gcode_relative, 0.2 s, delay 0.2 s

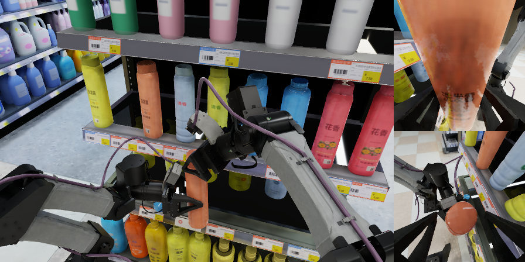R 179 5 342, 20 75 -63, 97 -24 2, 82. L 177 -2 217, 19 -98 -2, -98 -19 5, 59. Camera -325 -160 765, 80 26 -55, 31 -95 0

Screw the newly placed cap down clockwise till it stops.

T1 G91 G1 X0.0 Y0.0 Z0.0 A0.0 B0.0 C0.0 S82.6
T2 G91 G1 X0.0 Y0.0 Z0.0 A0.0 B0.0 C0.0 S18.5
